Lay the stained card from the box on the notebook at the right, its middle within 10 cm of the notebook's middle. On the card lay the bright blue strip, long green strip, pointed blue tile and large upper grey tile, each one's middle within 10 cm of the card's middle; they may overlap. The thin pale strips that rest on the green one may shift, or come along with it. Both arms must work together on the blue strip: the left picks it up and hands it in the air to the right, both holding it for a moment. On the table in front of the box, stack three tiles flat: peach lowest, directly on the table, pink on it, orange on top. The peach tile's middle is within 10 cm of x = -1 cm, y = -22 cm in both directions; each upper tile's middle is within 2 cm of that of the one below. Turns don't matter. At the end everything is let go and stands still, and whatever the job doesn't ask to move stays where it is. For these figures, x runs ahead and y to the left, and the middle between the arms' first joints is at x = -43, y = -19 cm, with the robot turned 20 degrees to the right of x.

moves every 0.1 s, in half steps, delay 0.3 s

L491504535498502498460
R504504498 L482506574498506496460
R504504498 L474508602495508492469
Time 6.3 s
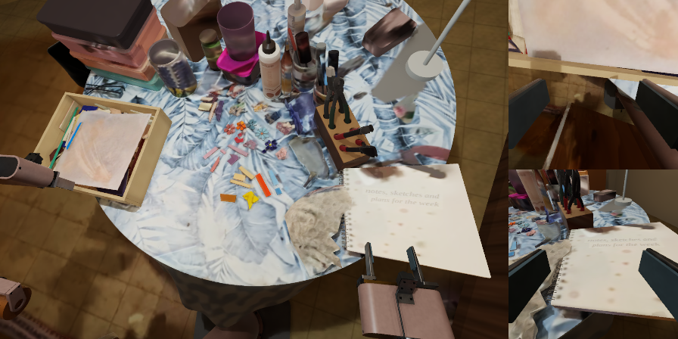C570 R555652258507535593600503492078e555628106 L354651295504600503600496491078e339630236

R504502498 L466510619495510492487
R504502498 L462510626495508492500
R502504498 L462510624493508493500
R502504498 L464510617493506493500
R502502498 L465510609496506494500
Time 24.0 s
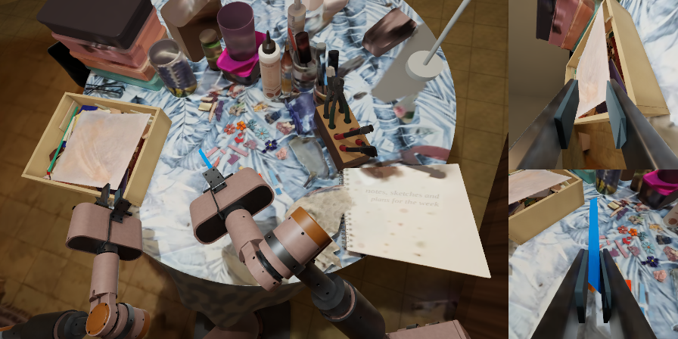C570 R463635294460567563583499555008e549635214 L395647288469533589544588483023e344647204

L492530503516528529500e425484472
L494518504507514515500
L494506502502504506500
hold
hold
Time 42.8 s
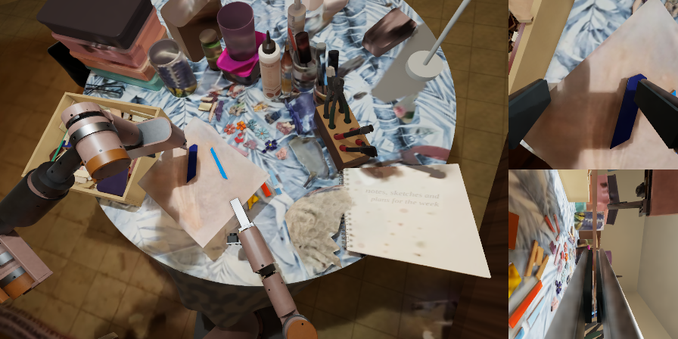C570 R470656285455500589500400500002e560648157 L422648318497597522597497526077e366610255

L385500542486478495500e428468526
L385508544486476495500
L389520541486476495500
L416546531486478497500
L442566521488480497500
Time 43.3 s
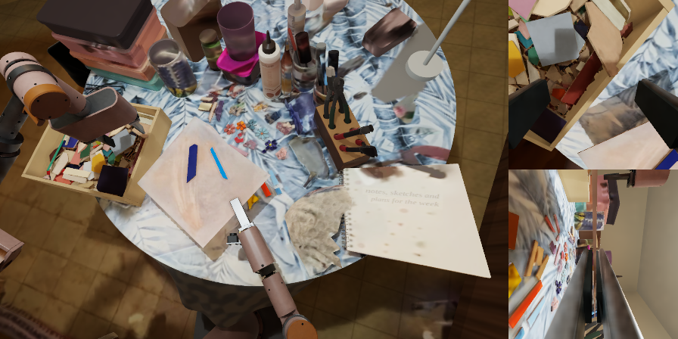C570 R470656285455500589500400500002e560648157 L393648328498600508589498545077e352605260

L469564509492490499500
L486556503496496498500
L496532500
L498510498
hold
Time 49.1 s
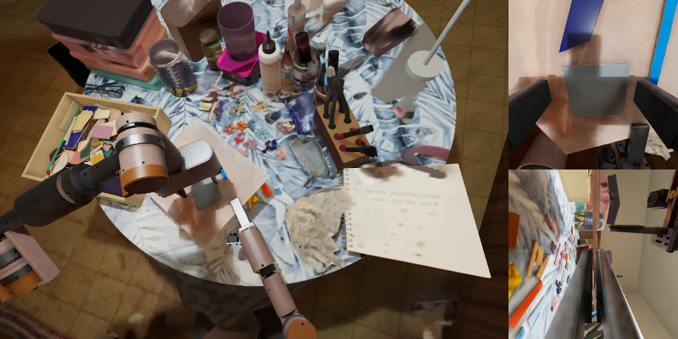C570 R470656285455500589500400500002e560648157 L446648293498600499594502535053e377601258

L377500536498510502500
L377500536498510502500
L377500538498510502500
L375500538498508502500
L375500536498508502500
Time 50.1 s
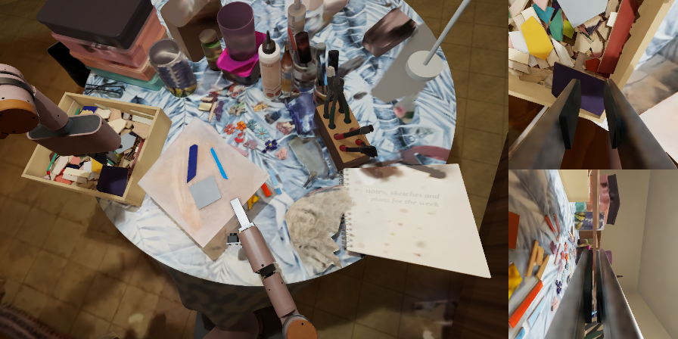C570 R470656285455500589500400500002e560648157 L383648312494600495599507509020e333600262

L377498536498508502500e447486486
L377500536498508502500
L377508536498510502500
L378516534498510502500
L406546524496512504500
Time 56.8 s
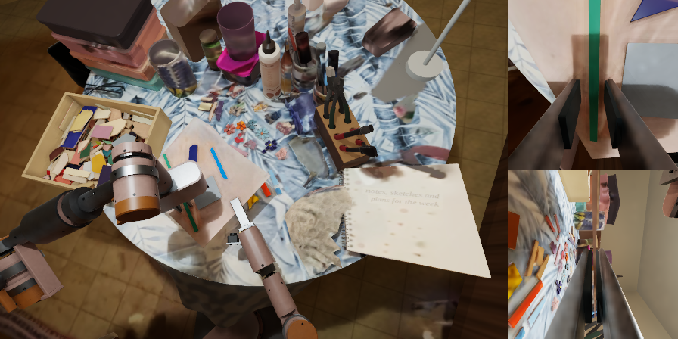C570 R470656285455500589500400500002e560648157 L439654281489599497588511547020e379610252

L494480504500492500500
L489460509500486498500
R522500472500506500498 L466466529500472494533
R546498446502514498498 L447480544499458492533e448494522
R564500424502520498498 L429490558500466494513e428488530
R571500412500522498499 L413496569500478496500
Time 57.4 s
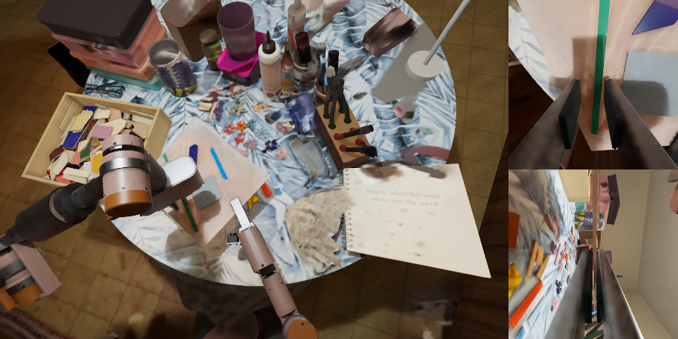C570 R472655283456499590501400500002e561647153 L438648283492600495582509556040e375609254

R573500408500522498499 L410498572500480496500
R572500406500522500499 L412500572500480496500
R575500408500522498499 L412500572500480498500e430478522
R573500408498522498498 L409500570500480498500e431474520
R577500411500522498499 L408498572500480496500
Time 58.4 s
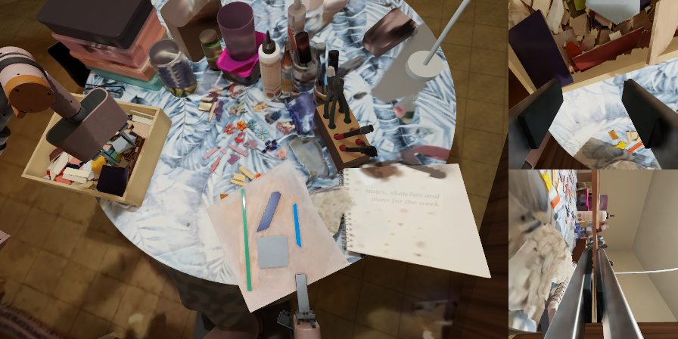C570 R513655239497500600500400500002e575630116 L394648318502600492553506585053e346600263

R611510487500520498498 L413508569500476496500
R612512499500520498498 L413518567498476496500
R613512509500520498498 L432544554498476496500
R612512515500518498498 L451568538500474496500e510496503
R612512519500518500498 L471570518500484496500e514512497
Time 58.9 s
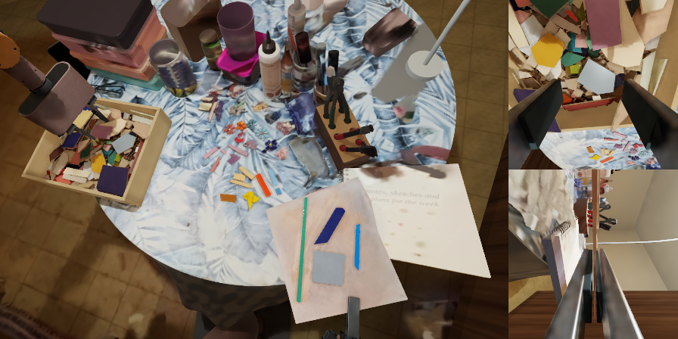C570 R541658233518500598501400500002e583622111 L371650336507599492536505593053e339593266

R612512521500518498499 L488562505498492498500
R603514528502512498499 L500532500
R595518532502508498499 L500508498
R581518537500506498498
R570518540
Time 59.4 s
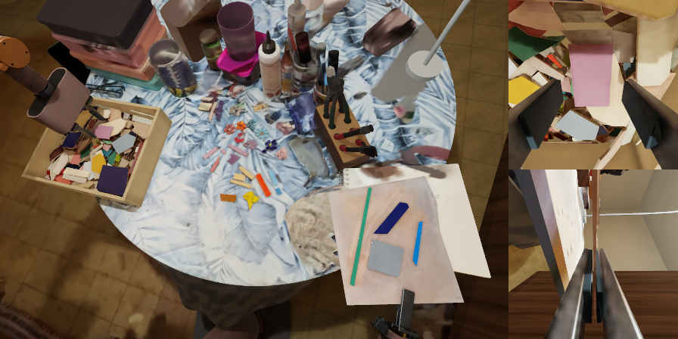C570 R569662237532500595501400500002e590619113 L363665341509599493523505597053e340591267

R538508525
R511500507
hold
hold
hold
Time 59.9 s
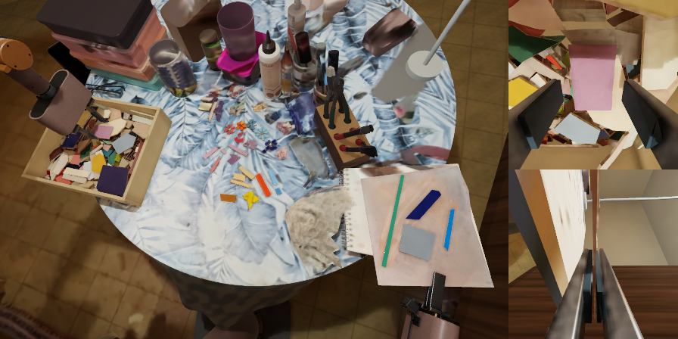C570 R583665244535500594500400500002e594619118 L363665341509599493523505597053e340592266

R502514500 L502512500502498500500
R502528500 L504524500504496502500
R500530500 L504524498
R500526502 L502520498
R500520500 L500510498
R500514500
R500506500 L500502500500500500468
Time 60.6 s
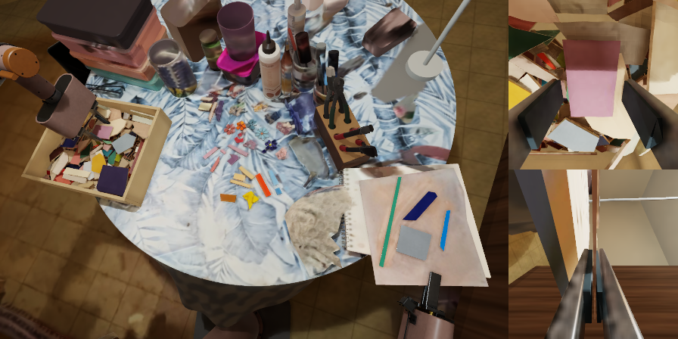C570 R583670245535500594500400500002e593621119 L364668342509599495521503598053e340594265

L500502500500500500468
L500502500500500500481
L500502498500500500481
L500500498500500500481
hold
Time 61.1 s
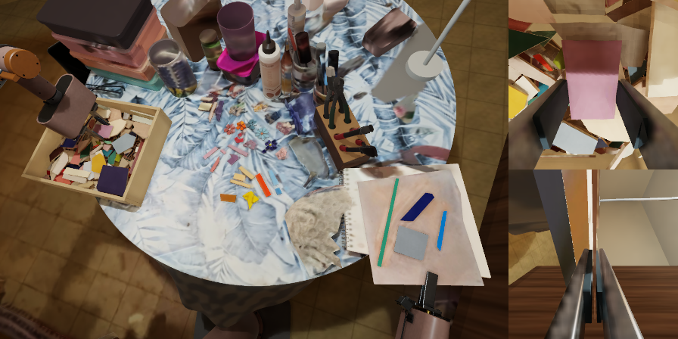C570 R583672244535500594500400500002e592622120 L364668342509599495521503598041e340595265

hold
hold
hold
R500500500500502500538 L504490502498496500490
R500500500500502500538 L506478501498492500490
R500502500500500500522 L510484503498484500490
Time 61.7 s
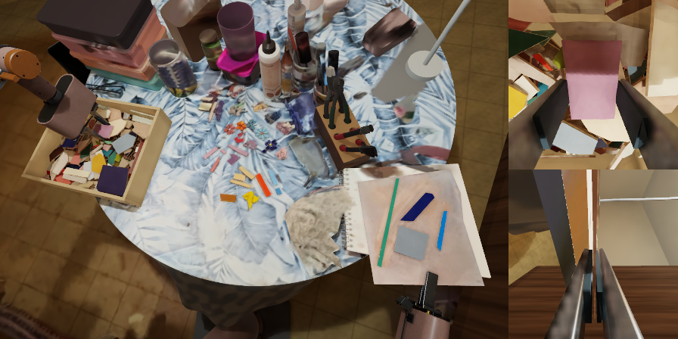C570 R583672244535500594500400500002e592622120 L364668342509599496521502598041e340595265

L517494507498478500490
L519498506498476500490
L519498508498476500490
R495500482 L519498508498476502490
R487500463 L519498506498476502490
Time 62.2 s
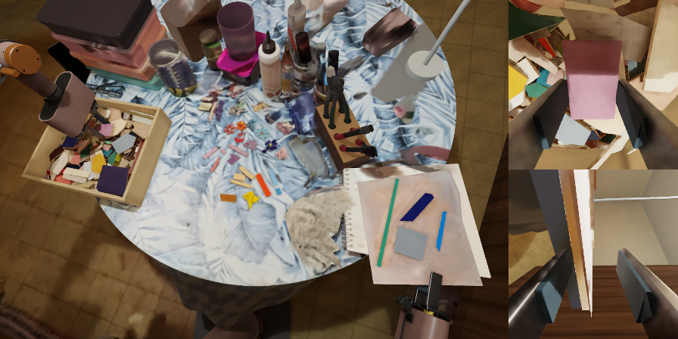C570 R583672244535499594500400499039e592622119 L367666342509599494504506600041e343593266

R482502455 L517498507498478500490
R482502455 L517500507498480500490
R479494444 L510506505500488500490
R474488434 L504512502
R474486432 L500508500
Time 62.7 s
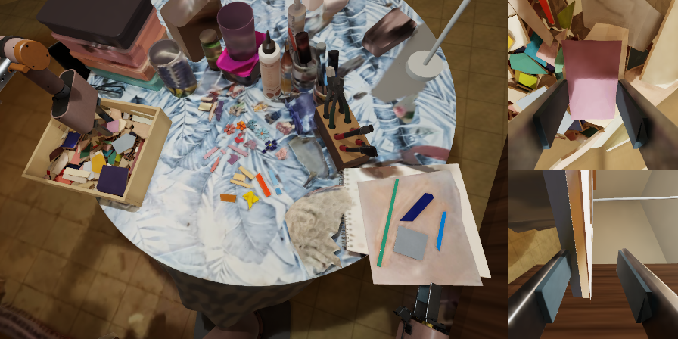C570 R581672237536499593500400499039e591619115 L372666344509599494482508598041e347590268

R474486432
R485492459
R495500486
hold
hold
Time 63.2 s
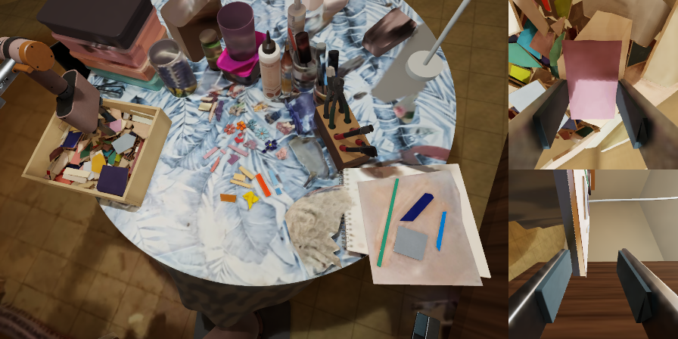C570 R575669221535500593500400500039e591614109 L372667344510599495481507598041e349590268

L500500500500500500520
L500500500500500500520
L500500500500500500511
hold
hold
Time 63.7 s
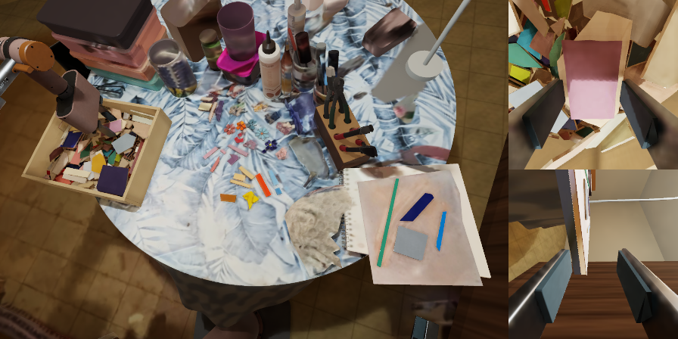C570 R575669221535499594500400499039e591614108 L372668344510599495481507598060e349590268

hold
L498504500
L498508498500498500500
L498510498
L498510498
L500504500
hold
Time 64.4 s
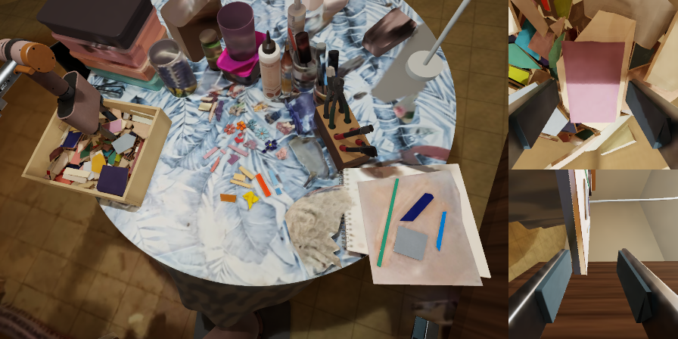C570 R575669221535499594500400499039e591614108 L372669344510599495480507598060e349590268

L500504500500500498471
L500502500500500498471
L500502498500500500480
L500504498500500500480
L500502498500500500480
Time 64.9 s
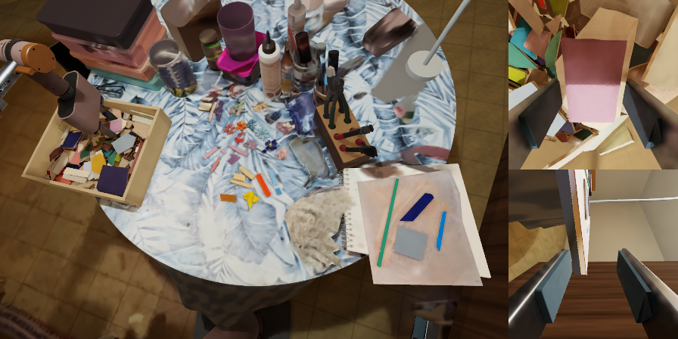C570 R575669221535499594500400499039e591614108 L372669345510599496480506598052e348591267

hold
hold
hold
hold
L502476498
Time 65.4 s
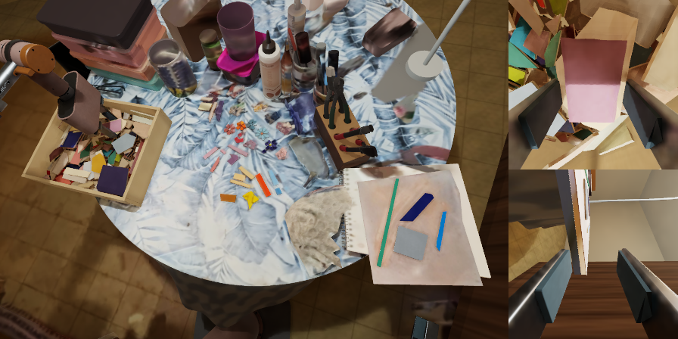C570 R575669221535499594500400499039e591614108 L372669345510599496480506598052e348591267

L502452496
L513434483500518502490
L524422472502532502490
L544438450504536502490
L558454431506538501490
L565480418504534502490
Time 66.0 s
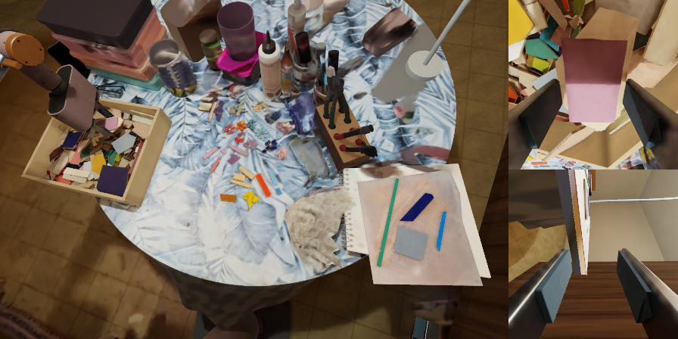C570 R575669221535499594500400499039e591614108 L376656340510599494492507599052e347594266

L569496416502530502490
L571502412502528502490
L571502412504526502490
L573502412502528502490
L573502412502528502490
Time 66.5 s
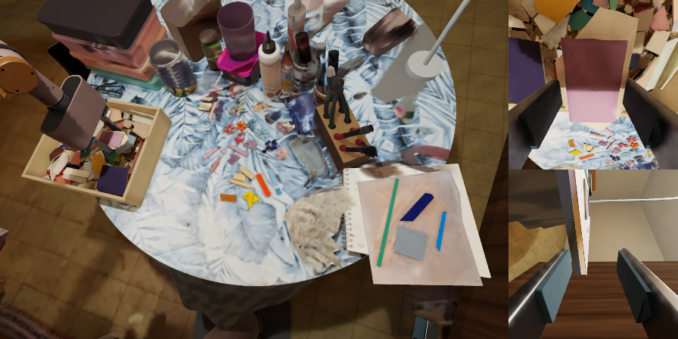C570 R575669221535499594500400499039e591614108 L391650320506600495520503598052e346606260

L573500414502528502490
L573500412502528502490
L571516416502526502490
L567534418502528502490
L556560429502526502490
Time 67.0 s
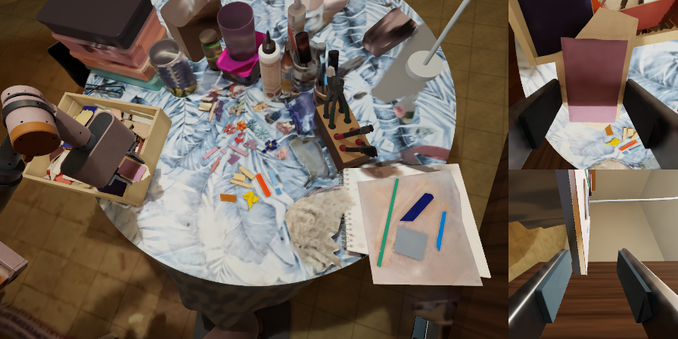C570 R575669221535499594500400499039e591614108 L410651298503600497544502590052e353616253

L549580440502522502490
L534590455502516502490e498532470
L520592470500512502490
L507578485
L500566496
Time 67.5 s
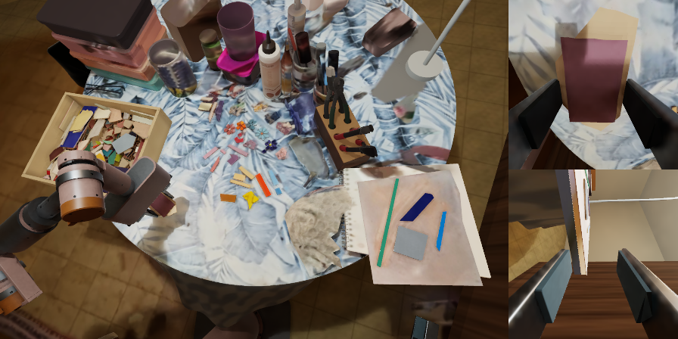C570 R575669221535499594500400499039e591614108 L424666281501600499561500579052e357623246

L498544498
L498526498e504516480
L500510500e507512483
hold
hold
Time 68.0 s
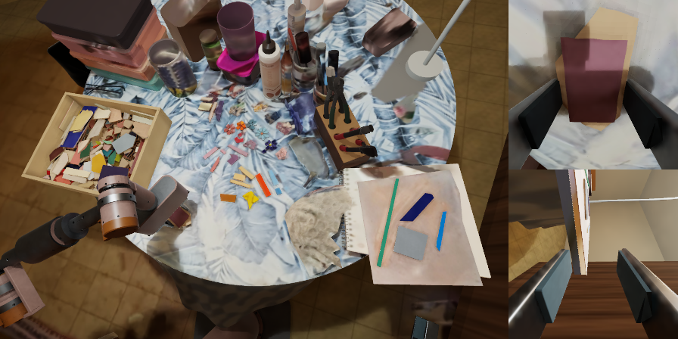C570 R575669221535499594500400499039e591614108 L425681279500600499564501577052e357628241

hold
hold
L500500500500500500514
L500500500500500500514
L500500500500500500507
hold
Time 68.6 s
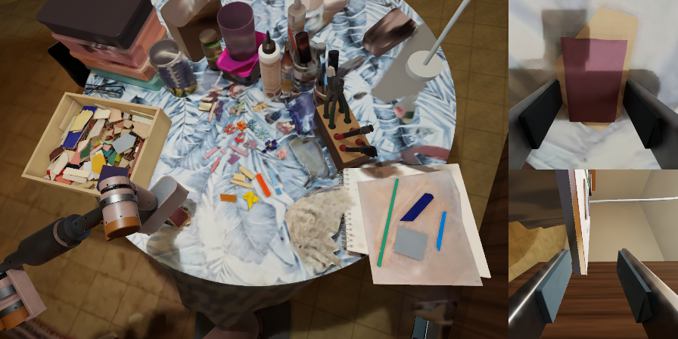C570 R575669221535499594500400499039e591614108 L424682279500600499564501577058e357629240

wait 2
L500468500
L500434500
L493414507502504498500
L485404511502510498500
L460406525502522500489
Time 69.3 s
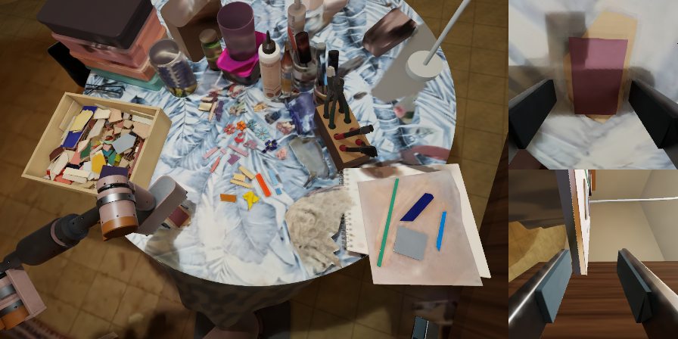C570 R575669221535499594500400499039e591614108 L424676279499600498564502577065e357627242

L437410539502534500489
L412442553502532502500
L401470560502528502500
L391490563500526502500
L389496565500524502500
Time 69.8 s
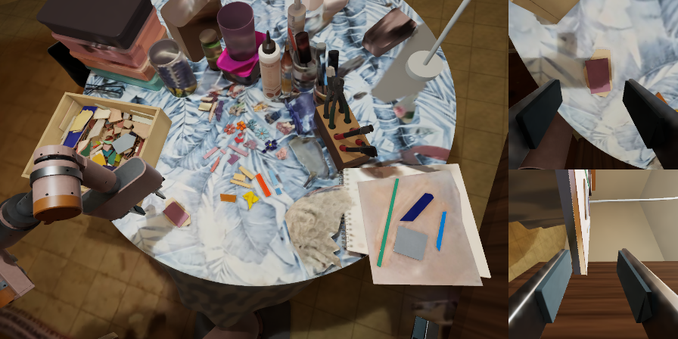C570 R575669221535499594500400499039e591614108 L413653286501600499580500560055e350619250

L389498563502524502500
L391500563502524500500
L389502563500524500500e429476496
L389506561500526502500e437476495
L414534547502522502500
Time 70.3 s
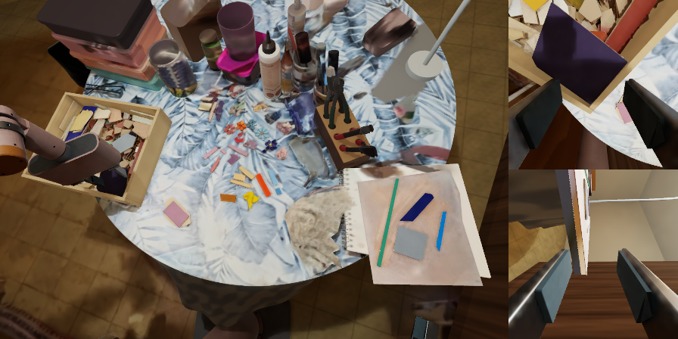C570 R575669221535499594500400499039e591614108 L385653302500600499594500535055e329611254

L437558535502522502500
L463564519500514500500
L482560505
L494534500
L498510498
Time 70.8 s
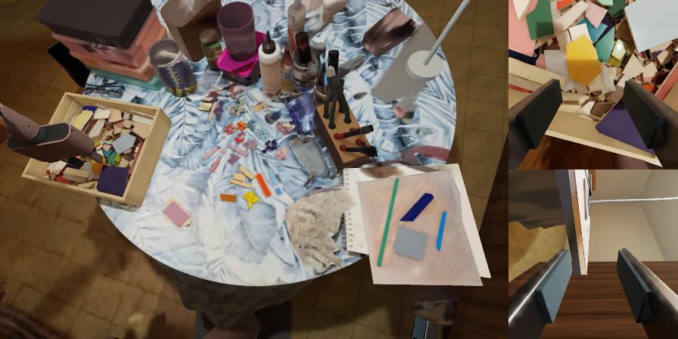C570 R575669221535499594500400499039e591614108 L366662314500600501599500515055e317608252

hold
hold
L498512504498504502500
L497526508
L499526506
L498520502
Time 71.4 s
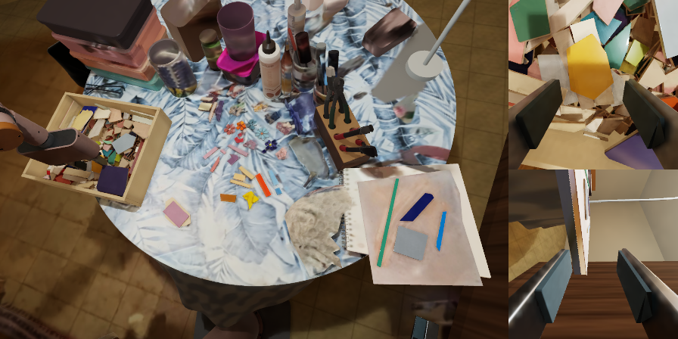C570 R575669221535499594500400499039e591614108 L364667314499600500599501514055e316610250

L500510498
hold
L500504498500500500470
L500502500500502500470
L500500500500500500481
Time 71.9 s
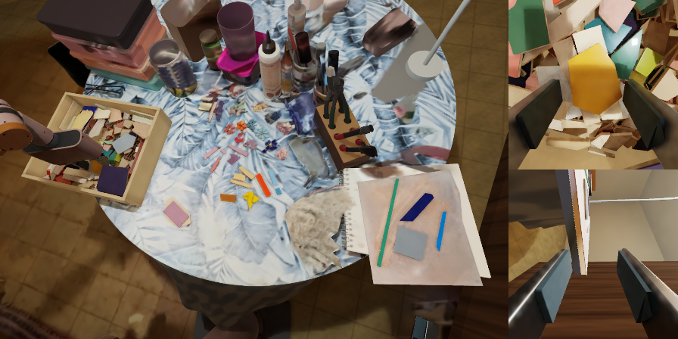C570 R575669221535499594500400499039e591614108 L363671315499600500599501514055e316610250

L500500500500500500481
L500502500500500500481
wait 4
L500474500
L500448500
L506436498500498500490
L514434495500496500490
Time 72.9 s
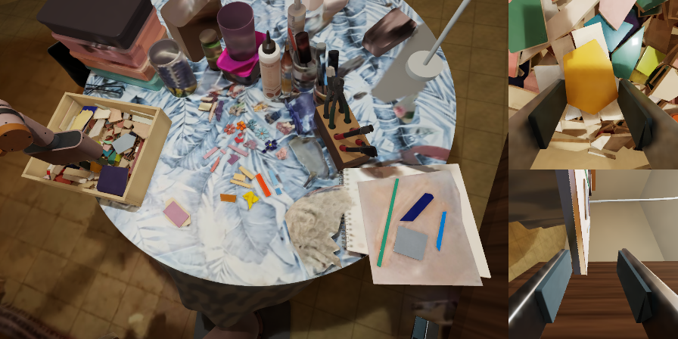C570 R575669221535499594500400499039e591614108 L364670314499600499599502513044e317609251

L542440478500490500490
L569444462502482500490
L590468448502488500490
L600490442500492500490
L603498439500492500490e578538494
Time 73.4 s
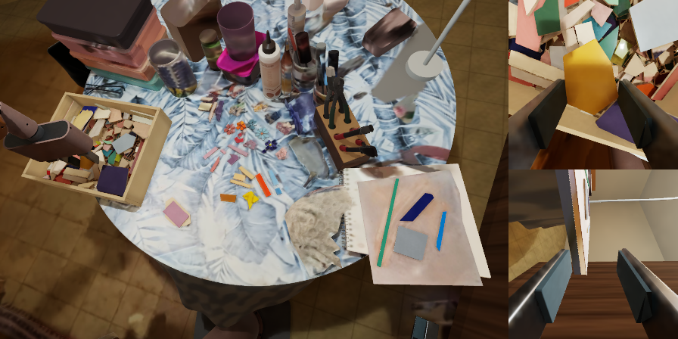C570 R575669221535499594500400499039e591614108 L371654310498600499597502524044e321608253

L603500441500494500490e584538491
L603500439500492498490
L601498439500492498490
L601502439500492500490
L603506439500492500490
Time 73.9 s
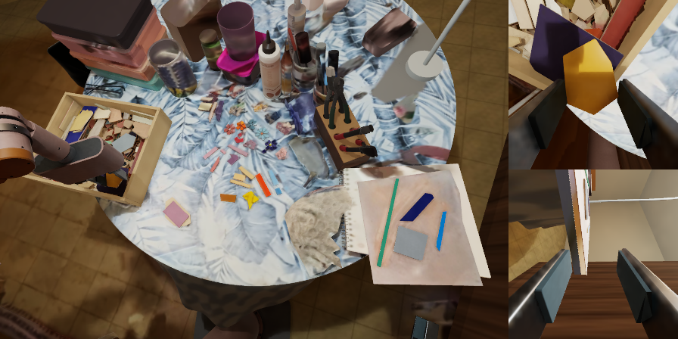C570 R575669221535499594500400499039e591614108 L397653295498600500594502533044e339615253

L590536446500492500490
L578564453500492500490
L551582466
L530588479500496500490
L511576489
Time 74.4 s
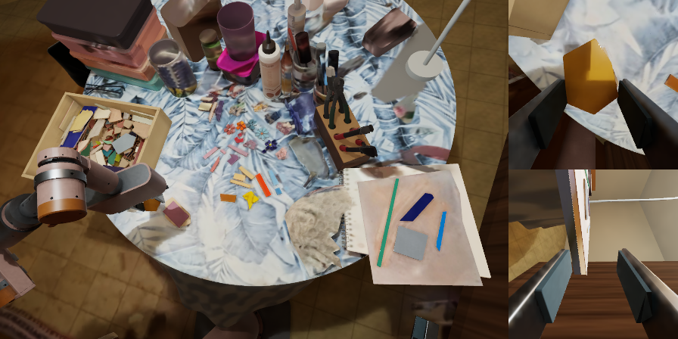C570 R575669221535499594500400499039e591614108 L421660281498600500591502542044e356621248

L500564496e502526470
L498542498e504520476
L498526498
L502510500
hold
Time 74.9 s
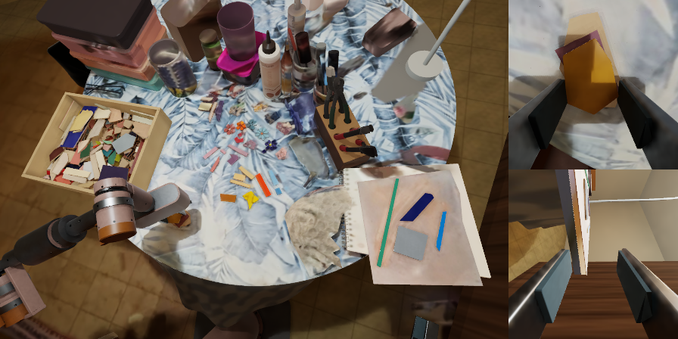C570 R575669221535499594500400499039e591614108 L424678278497600500590503544044e358627241

hold
hold
L498498500500500500514
L500498500500500500514
L500498500500500500507
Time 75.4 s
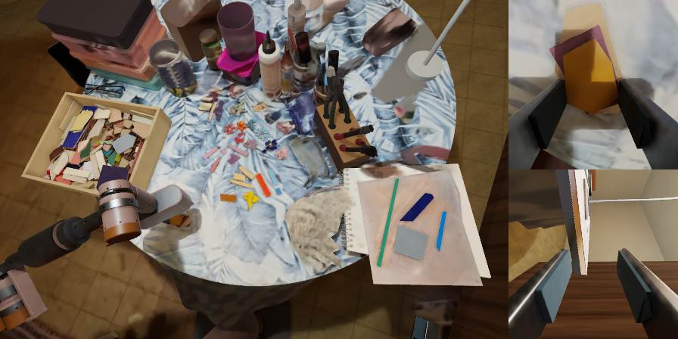C570 R575669221535499594500400499039e591614108 L425679278497600500590502544044e358628240

hold
L500470500
L500440500
L497414492
L491398483
